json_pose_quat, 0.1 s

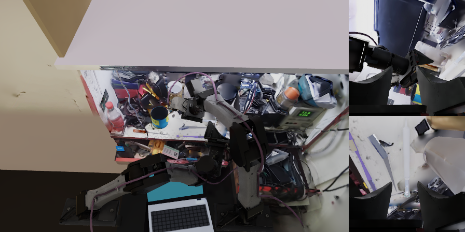R 429 -123 230, 29 24 -93, 96 -12 27, 49. L 316 -181 327, 95 -21 21, 15 -29 -94, 47. Camera -97 -42 1051, 54 3 -84, 3 -100 -1
{"right": {"position": [0.429, -0.123, 0.230], "rotation": [0.009, 0.725, 0.662, 0.191], "gripper": 0.049}, "left": {"position": [0.316, -0.181, 0.327], "rotation": [0.405, -0.452, 0.434, -0.666], "gripper": 0.047}}

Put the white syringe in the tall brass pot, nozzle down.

{"right": {"position": [0.442, -0.122, 0.228], "rotation": [-0.015, 0.710, 0.669, 0.220]}, "left": {"gripper": 0.046}}
